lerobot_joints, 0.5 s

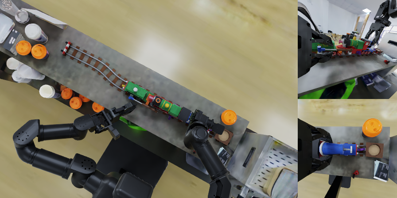R joints -120 -26 116 -95 138 -51 -64, 507 -120 109, 2 -1 -100, -99 -11 -2, 54. L joints -43 104 -73 -151 3 19 9, 400 206 91, 77 -47 -42, -50 -4 -87, 24. Camera 389 102 1438, 6 4 -100, 52 -85 0
{"right_j1.pos": -120.1, "right_j2.pos": -26.2, "right_j3.pos": 115.9, "right_j4.pos": -94.5, "right_j5.pos": 137.6, "right_j6.pos": -51.2, "right_j7.pos": -63.7, "right_grip.pos": 57, "left_j1.pos": -42.7, "left_j2.pos": 104.3, "left_j3.pos": -72.9, "left_j4.pos": -151.1, "left_j5.pos": 3.1, "left_j6.pos": 19.5, "left_j7.pos": 9.2, "left_grip.pos": 26}

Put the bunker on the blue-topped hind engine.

{"right_j1.pos": -118.8, "right_j2.pos": -28.0, "right_j3.pos": 115.2, "right_j4.pos": -95.4, "right_j5.pos": 136.5, "right_j6.pos": -50.4, "right_j7.pos": -61.2, "right_grip.pos": 14, "left_j1.pos": -42.7, "left_j2.pos": 104.3, "left_j3.pos": -72.9, "left_j4.pos": -151.1, "left_j5.pos": 3.1, "left_j6.pos": 19.5, "left_j7.pos": 9.2, "left_grip.pos": 25}
